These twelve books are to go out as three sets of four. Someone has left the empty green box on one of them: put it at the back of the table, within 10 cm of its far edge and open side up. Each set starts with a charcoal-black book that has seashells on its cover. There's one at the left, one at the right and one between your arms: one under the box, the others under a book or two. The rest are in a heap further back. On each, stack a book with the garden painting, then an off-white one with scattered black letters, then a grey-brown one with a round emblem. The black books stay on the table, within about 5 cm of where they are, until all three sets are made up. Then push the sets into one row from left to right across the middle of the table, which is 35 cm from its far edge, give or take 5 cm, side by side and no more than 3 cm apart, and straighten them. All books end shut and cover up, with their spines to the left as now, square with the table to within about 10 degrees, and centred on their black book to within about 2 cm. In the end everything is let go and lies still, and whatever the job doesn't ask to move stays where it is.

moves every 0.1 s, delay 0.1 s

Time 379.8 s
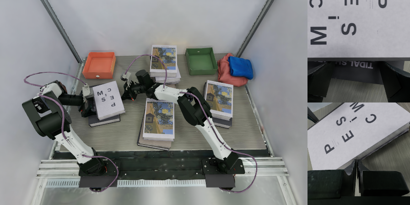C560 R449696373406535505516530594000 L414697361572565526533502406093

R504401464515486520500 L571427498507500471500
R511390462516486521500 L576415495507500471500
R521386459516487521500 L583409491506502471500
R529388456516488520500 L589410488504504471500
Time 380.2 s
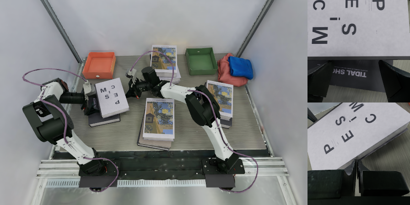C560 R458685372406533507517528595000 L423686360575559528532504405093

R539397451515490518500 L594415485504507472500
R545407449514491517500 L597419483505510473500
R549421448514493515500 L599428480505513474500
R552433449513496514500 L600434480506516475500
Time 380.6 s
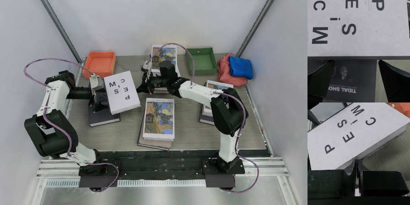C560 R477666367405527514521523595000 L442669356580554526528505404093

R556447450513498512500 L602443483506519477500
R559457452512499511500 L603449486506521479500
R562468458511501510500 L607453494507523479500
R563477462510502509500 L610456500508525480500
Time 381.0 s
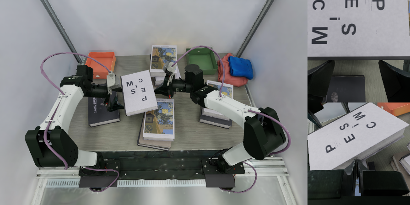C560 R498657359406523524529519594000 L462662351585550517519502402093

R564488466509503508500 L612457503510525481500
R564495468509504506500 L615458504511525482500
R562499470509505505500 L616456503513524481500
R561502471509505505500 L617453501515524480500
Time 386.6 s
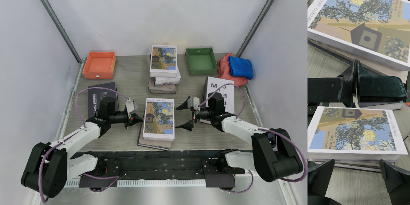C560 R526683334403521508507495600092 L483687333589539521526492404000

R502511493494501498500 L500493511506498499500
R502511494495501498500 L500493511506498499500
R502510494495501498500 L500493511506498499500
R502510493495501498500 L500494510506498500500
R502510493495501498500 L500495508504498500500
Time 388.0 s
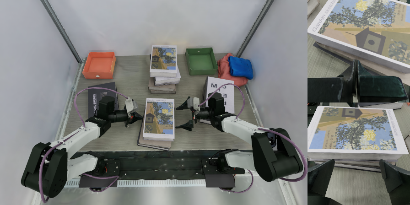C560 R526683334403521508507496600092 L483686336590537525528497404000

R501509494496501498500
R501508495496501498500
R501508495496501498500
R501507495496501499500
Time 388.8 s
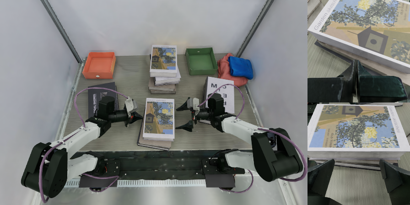C560 R526684334403522508508497600092 L483686336589538526529497404000

R500504496
R500504496
R501504496
R501504496
R501504496
R500504496
R501504496
R501504496
R498505499498501499500 L503501500500499501500
R495506500499502498500 L506502499499498502500
R489505499500501498500 L512499497501500501500
R485503498501500498500 L515496496502502500500
R485498496502498500500 L516491494503505497500
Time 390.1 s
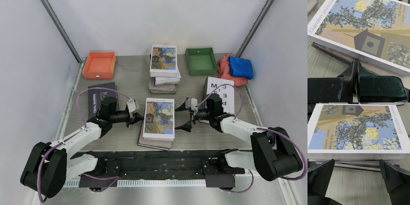C560 R524685333403524508507497600092 L486686335589538525528497404000

R487494496503497501500 L517487492503507495500
R486489493504494503500 L519480489503511492500
R485484492505492505500 L522474486504514490500
R482463493509491508500 L520459486507514487500
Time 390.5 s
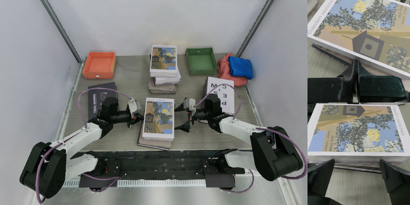C560 R523685333403525508508498600092 L486686335588539527530498405000

R479443494512489510500 L519444485511514484500
R472435501512490510500 L512430488514512482500
R467430508511490510500 L507418492517511480500
R451436517510488509500 L493432497515508483500
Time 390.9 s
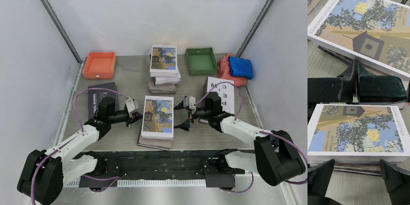C560 R521679334403523508507495600092 L484680336588535532534502406000

R440446523509486507500 L483447498511506485500
R426461527506484506500 L472462503509504488500
R418472527505484505500 L468471504509503489500
R414479523504484505500 L466481506507504491500
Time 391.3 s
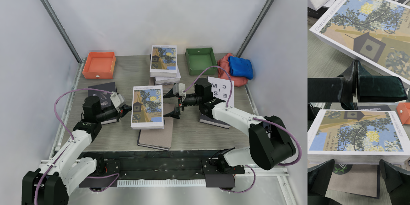C560 R509669343402520503501491600092 L472672343583527549549507413000

R411482519504484506500 L466489507507504491500
R409482514504484507500 L466489508507505491500
R408482510504484507500 L467489510507506492500
R406480505504485508500 L466485511508507492500
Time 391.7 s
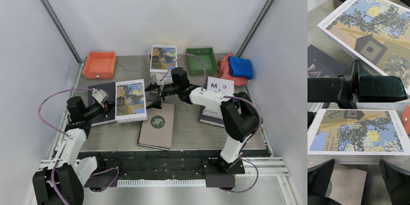C560 R484671357403522492491494599092 L447674353567525570571505430000

R405479501504486509500 L465480514510508493500
R404481497504487510500 L465479516510509493500
R404485494504487510500 L465480518511509493500
R410495489503488509500 L472491517509510493500
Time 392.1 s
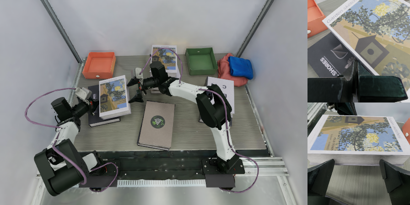C560 R460672367403518485483493598092 L424679360552527581584503446000

R417505485502488508500 L478502516507511493500
R435513479503490507500 L496511512504513493500
R448515476504490506500 L509515509502515492500
R463507472505491506500 L525508504501517491500
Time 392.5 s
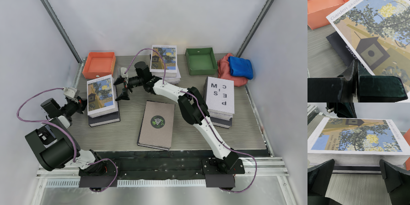C560 R442681373403516481480492598092 L406687365541529586590501457000

R468494472507491507500 L531502502501517490500
R473493470506492506500 L534498498501516490500
R475495469505492505500 L535500495500516489500
R476498471505493505500 L534504496501515491500
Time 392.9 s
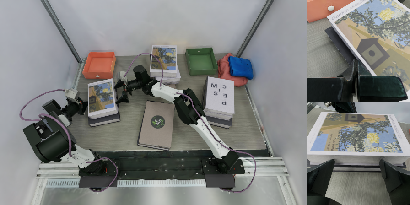C560 R441689374403517481480495598092 L405692366541532586590500457000

R476502472505493505500 L532508496501514492500
R482507478504495503500 L523509498501510495500
R488510485503497501500 L513508500501507498500
R504496496503499498500 L495502500502499502500
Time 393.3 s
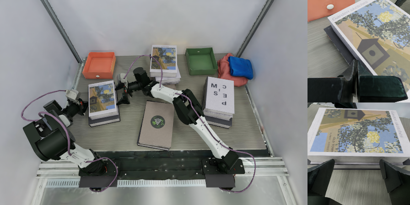C560 R441693374404519481480497598092 L404694366541532585590500457000

R520488508503502494500 L478496500502493507500
R532481505502503491496 L474483495502488508514
R542467503503504490500 L472470492503485509507
R547445493504506496486 L493447493506493511514
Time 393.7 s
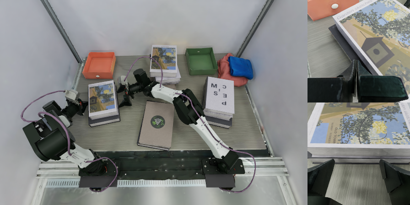C560 R445698372406526480479501598091 L401693366536532588592506461005

R548429486505506503488 L516436495507502511506
R555430473503505507479 L546446494504516506520
R558435467503503511486 L565457493502526503514
R566447466501504511478 L577479488498534500522
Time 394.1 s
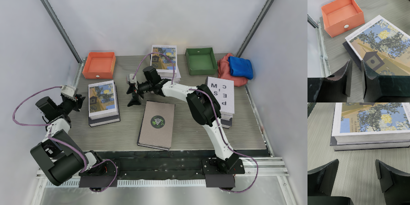C560 R462686364406530483484503599070 L406673365534525591589522460023

R572455468500505511486 L585496482495538498514
R574461470500506511478 L587509476492540496522
R575465469501506512487 L587514473491540496513
R574472466501507512479 L583513469493540496522
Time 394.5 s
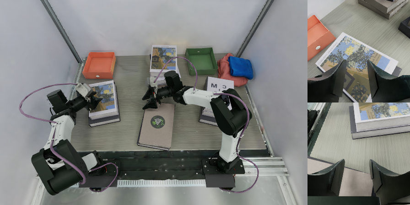C560 R485679353404525489491507599045 L430671361563528572570520431048

R574478463501507511487 L581513466494541496513
R572488462501508510478 L577517460495541496522
R570495461502509510486 L574519457496541496513
R563510464502510507482 L567527450494538496520
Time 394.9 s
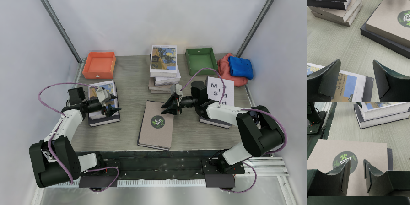C560 R510677341402518500502510599021 L455677352587531539536514408072

R557521466502511505491 L561534446491536496512
R538528477503512499488 L547537456492528502513
R523533485503512494495 L537539465493522507505
R504532492502510490500 L525533476495514509500
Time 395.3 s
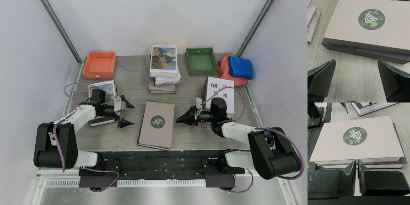C560 R527686331402516514516513598001 L474688338594534504502508400091

R496534497501509487500 L518530486496508512500
R492525498501505489500 L511522492497504510500
R493517500502504491500 L509517493496503507500
R498510502502503494500 L504512495496501505500
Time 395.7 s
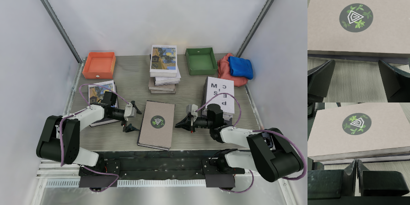C560 R526694328405525517521512597000 L480695334591542494490507401092

R500506502502503496500 L501509495495500503500
R502504502500503498500 L497506494494500501500
R501502501498503499500 L496503493494500499500
R501502500 L496503492494500499500
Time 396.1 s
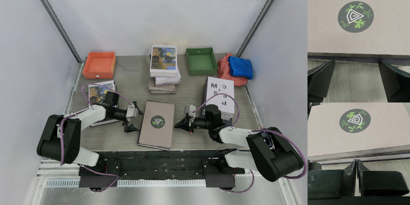C560 R525695328406529519523511597000 L481696334590544493489507401092

L497503491494500499500
L497503491494501499500
L498503491494501499500
L498502492494501498500
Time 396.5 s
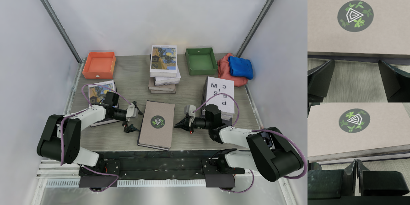C560 R525695328406529520524511597000 L481696333589544493489506401092

L499502492494501498500
L499502492494501498500
R500501498 L499502492494501498500
R500501498 L499502491494501498500
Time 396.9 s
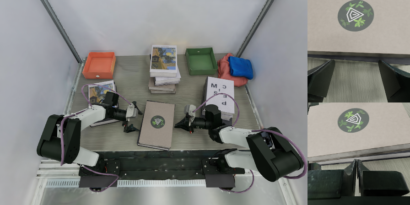C560 R526696329407529521525512596000 L481696334590544494490506401092

L499502492494501498500
L499502492494501498500
L499502492494501498500
L499502491494501498500
R497499501502500500500 L502503493495500501500
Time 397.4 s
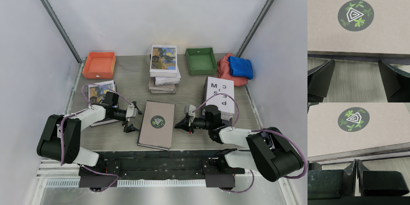C560 R526696328407530521525513596000 L481696334589544494490506401092

R495499503503501499500 L505504495496500503500
R488495504506501499500 L509503492495501502500
R482490505510500500500 L511502490495501502500
R481484506512498503500 L513497488496503498500
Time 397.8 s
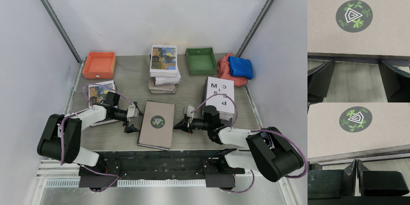C560 R524697327407531520524511596000 L482697332589545492489504401092

R482479508513496505500 L515493487496504496500
R484474508512494507500 L518484487499507491500
R484469507513492509500 L523476486501509487500
R485456504513491511500 L526459490503510483500
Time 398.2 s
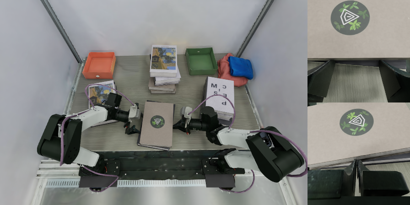C560 R522696328408532522526508596000 L483697331588546491489501401092

R486443503515491514500 L531442492506512480500
R492429503516493515500 L536428494506514478500
R497418504518495517500 L540417497507515477500
R508414508518497517500 L551415504505516478500
